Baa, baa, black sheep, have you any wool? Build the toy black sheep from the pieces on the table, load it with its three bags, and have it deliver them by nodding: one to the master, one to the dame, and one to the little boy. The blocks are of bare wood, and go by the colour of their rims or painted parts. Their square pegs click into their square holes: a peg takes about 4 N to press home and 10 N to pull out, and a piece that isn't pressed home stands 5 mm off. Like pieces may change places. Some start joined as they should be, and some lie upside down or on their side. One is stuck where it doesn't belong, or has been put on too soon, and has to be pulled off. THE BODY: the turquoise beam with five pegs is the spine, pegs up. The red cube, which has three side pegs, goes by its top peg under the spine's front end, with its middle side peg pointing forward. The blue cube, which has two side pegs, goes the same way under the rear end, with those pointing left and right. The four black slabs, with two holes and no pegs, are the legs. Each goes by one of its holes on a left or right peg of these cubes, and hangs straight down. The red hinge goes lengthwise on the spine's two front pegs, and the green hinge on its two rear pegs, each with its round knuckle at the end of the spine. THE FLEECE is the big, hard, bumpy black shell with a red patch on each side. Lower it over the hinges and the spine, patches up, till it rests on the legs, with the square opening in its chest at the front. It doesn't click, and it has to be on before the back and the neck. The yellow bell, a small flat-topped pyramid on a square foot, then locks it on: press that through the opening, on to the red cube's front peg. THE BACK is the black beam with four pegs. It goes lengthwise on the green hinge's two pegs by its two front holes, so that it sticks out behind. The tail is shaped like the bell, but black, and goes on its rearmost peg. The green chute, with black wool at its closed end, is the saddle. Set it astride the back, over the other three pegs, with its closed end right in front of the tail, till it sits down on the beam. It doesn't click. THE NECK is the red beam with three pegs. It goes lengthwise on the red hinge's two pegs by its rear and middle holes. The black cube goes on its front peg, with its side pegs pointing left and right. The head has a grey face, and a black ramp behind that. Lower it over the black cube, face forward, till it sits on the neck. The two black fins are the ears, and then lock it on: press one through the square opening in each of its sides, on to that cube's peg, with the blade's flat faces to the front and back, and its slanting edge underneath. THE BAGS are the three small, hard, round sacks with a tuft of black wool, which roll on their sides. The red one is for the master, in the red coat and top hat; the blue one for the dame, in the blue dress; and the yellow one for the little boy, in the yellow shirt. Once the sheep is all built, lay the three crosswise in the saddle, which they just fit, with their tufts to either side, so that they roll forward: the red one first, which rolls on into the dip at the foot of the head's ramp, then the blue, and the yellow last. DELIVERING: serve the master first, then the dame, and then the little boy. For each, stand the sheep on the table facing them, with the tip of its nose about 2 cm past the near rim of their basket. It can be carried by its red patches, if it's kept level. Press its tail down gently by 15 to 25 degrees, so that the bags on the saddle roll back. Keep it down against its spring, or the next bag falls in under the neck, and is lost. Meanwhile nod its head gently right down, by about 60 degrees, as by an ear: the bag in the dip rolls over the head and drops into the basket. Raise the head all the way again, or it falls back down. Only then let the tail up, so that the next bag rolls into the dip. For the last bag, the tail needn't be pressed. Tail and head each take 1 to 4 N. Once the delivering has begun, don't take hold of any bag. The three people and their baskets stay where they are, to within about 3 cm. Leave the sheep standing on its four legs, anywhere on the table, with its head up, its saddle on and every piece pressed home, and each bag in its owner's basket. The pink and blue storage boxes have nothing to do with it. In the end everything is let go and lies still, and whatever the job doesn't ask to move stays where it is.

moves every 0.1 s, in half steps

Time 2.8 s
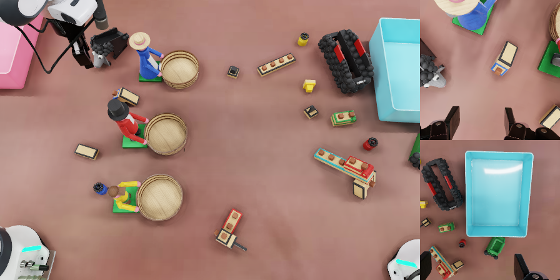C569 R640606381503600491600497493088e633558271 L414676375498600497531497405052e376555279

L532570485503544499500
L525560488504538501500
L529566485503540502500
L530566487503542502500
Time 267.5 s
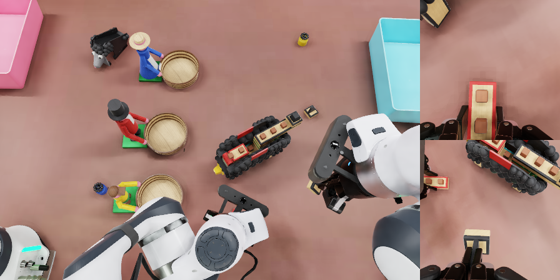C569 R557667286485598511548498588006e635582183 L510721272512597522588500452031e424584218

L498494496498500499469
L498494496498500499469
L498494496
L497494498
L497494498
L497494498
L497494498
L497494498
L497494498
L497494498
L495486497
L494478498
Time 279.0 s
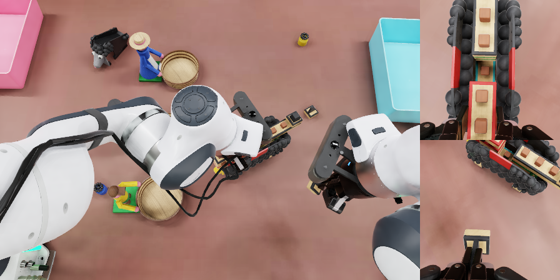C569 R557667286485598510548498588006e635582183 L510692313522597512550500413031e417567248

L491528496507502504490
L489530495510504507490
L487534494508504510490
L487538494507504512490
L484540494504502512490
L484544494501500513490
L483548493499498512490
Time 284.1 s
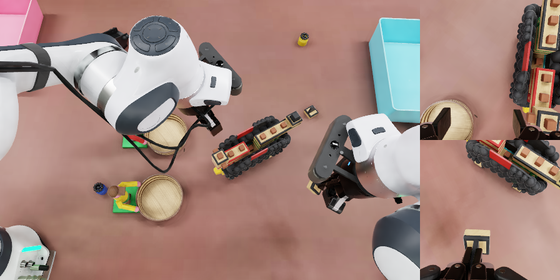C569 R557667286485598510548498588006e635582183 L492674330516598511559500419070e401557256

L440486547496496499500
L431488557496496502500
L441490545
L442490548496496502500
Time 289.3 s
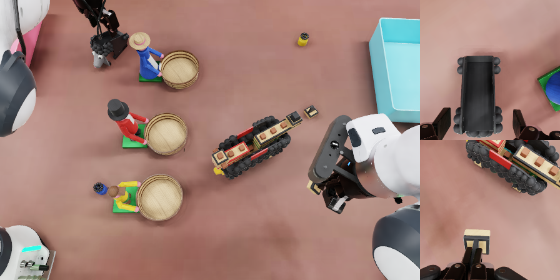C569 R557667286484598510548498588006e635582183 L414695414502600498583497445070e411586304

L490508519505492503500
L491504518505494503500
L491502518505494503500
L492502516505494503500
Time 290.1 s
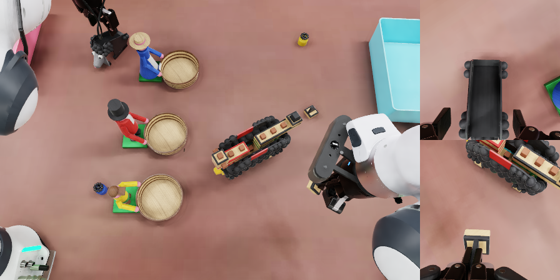C569 R557667286484598510548498588006e635582183 L413696417501600500585499447070e411587305

hold
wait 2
L501502498501500503500
L504506498502502504500
L504526498
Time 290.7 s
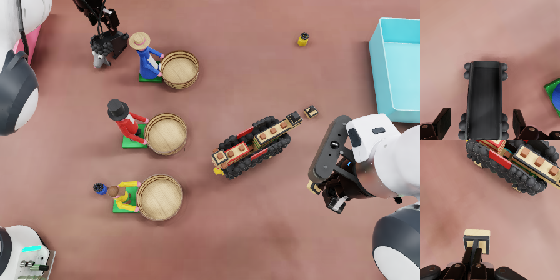C569 R557667286484598510548498588006e635582183 L413697417501600501585499447070e412588305

L499548497
L496564495
L495574497
L495562497
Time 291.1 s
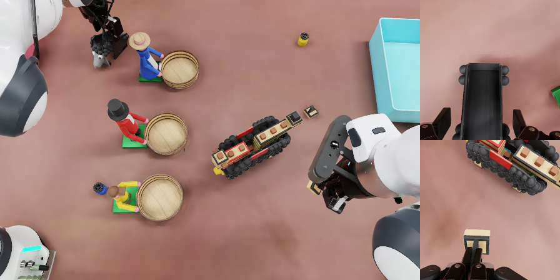C569 R557667286484598510548498588006e635582183 L413705417498600501584502446070e413591307

L497544498
L500524500
L502510501
L504504501
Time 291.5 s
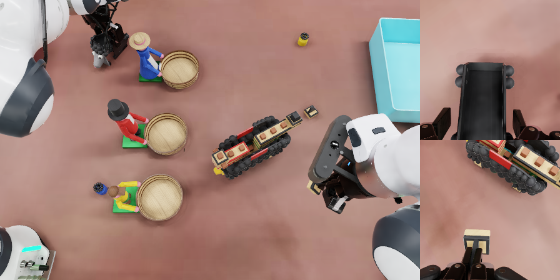C569 R557667286484598510548498588006e635582183 L412710417497600501584503446070e414593308

L504502501
L504502501
L504502501
L504502501502500494493
L504502501501500496493
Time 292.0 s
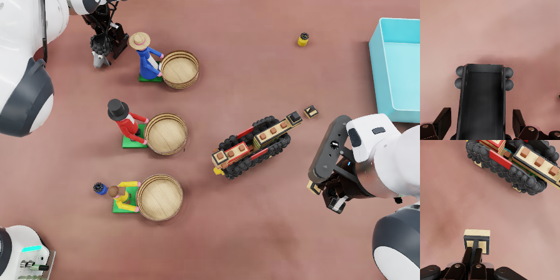C569 R557667286484598510548498588006e635582183 L413710417499600502585502447066e414593308

L501502498501502498494
hold
L499502497500502500460
L499502497500502500460
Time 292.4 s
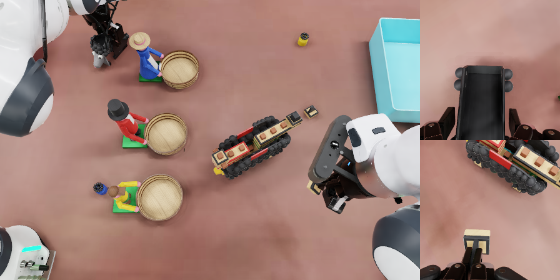C569 R557667286484598510548498588006e635582183 L413710417500600502585501447056e414593308

L498502496500502500460
L498500496500500500460
L498500496500500500460
L498500496500500500460
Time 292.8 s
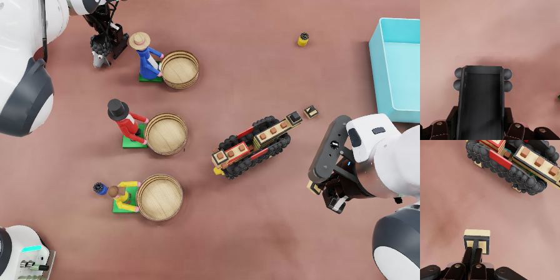C569 R557667286484598510548498588006e635582183 L413710417500600502584501446050e414593308

L498500496
L498500496
L498500496
L498500496
L498500496
L498500496
L498500496
L498500496
L498490496
L498480496
L498450496
L498418496500502500490
L511374483500506500490
L525342466497510501490
L522366459494508501490e472416448
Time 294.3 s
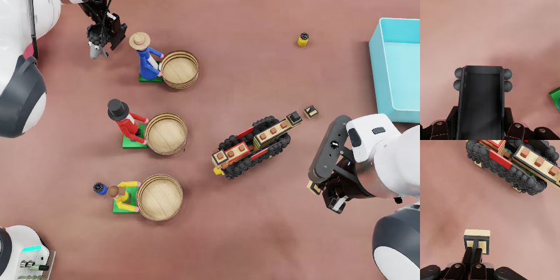C569 R557667286484598510548498588006e635582183 L415698418500600504583502444050e413588305

L533366440494510501490e467408437
L536368428493508503490
L545362417493508503490
L555350409495506504490
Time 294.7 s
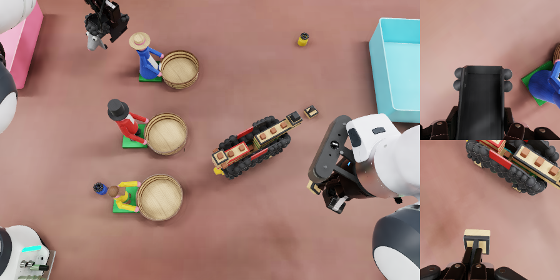C569 R557667286484598510548498588006e635582183 L422681412501600503578501438050e410578297

L536384428495502504490
L536388423496502502490
L537390419495504504490
L550390406497506505490
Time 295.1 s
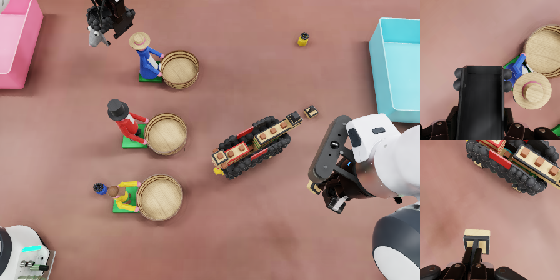C569 R557667286485598510548498588006e635582183 L430667403502600502575500434050e406569288

L566384393497506505490
L568400394498504503490
L560418398498504503490
L546436408
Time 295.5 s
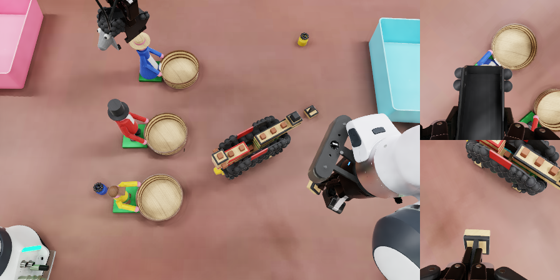C569 R557667286485598510548498588006e635582183 L444655389502600502571500430050e402563279

L523452433498500506490
L523458436498500506490
L527460434499500504490e452474475
L537460426499500504490e450474474
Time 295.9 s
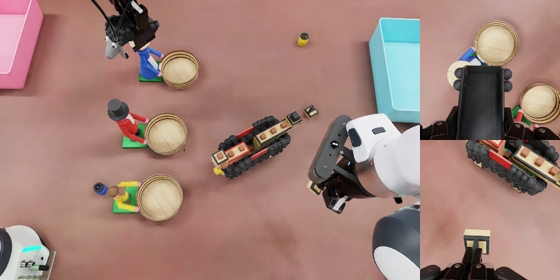C569 R557667286485598510548498588006e635582183 L450653380502600501569499428050e399560275

L531460439
L535460437501500503490
L536462435502500504490
L543466428502502504490
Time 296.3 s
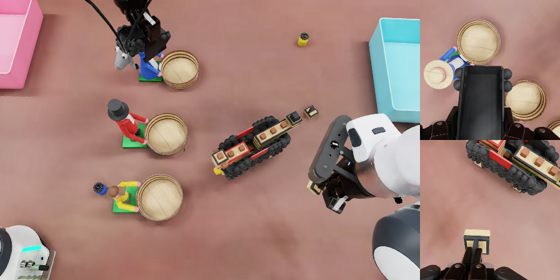C569 R557667286485598510548498588006e635582183 L458652371502600500567499426050e397558272

L533468440
L535468439502500504490
L537468441504500505490
L543468435505500503490
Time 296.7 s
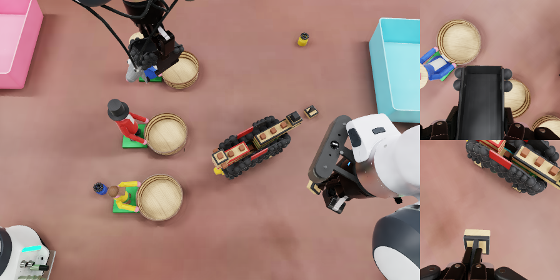C569 R557667286485598510548498588006e635582183 L466652362502600499564498423050e396557270

L533468447
L535468444505500503490
L536470445505500503490
L544470438505502503490
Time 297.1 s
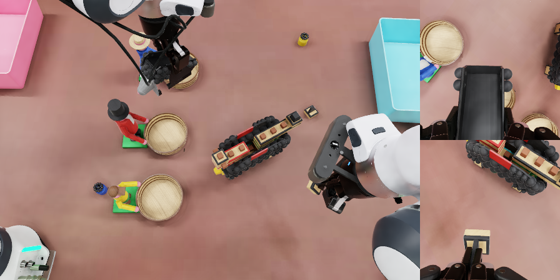C569 R557667286485598510548498588006e635582183 L475652353501600498562498421050e396557268

L535470451
L536470449505500503490
L539468449506500502490
L545468443506500502490
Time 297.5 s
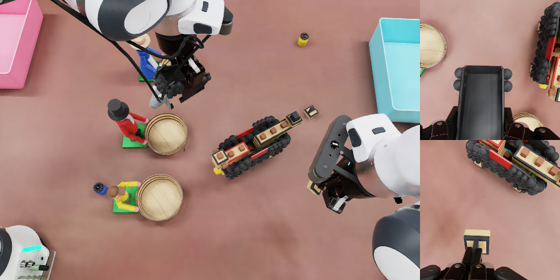C569 R557667286485598510548498588006e635582183 L482653343501600498559497419050e397557266

L534468456506498502490
L540468454506500502490
L544468452506500502490
L554468447506500502490
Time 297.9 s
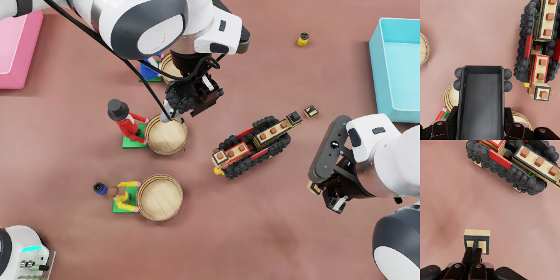C569 R557667286485598510548498588006e635582183 L489653334501600497556497417050e398557264

L545468460508498503490
L549470458508498503490
L552474458508498503490
L560478453508500503490
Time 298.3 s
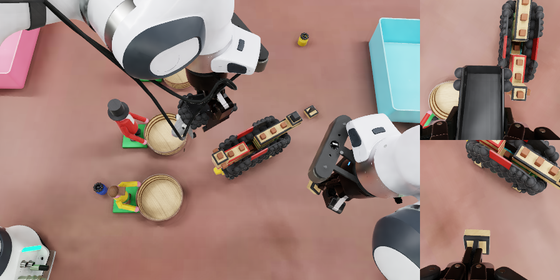C569 R557667286485598510548498588006e635582183 L497652325502600497553497415050e399557262

L551480467508498503490
L555492467507498504490
L559500465507498504490
L563506463505498503490e538518497
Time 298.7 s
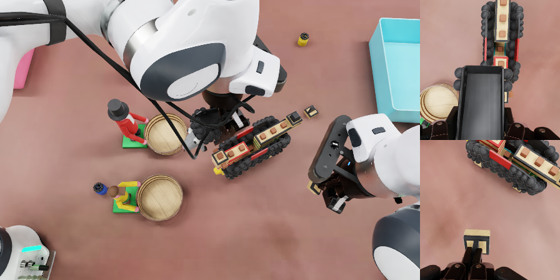C569 R557667286485598510548498588006e635582183 L503654317501600498550498413050e402558260

L558502467e534516499
L544510484504496501490
L527514506506494499490
L517516518506494499490
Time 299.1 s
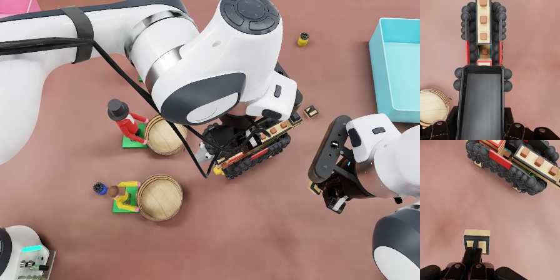C569 R557667286485598511548498588006e635582183 L509659311500600499548499412050e406560260

L512516518503494499490
L510512514503494499490
L511508509
L509504508
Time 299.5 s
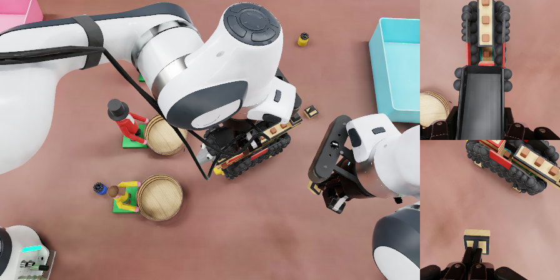C569 R557667286485598511548498588006e635582183 L509663312499600500548500412050e408561260

L509502508
L509502508
L509500508
L509496508
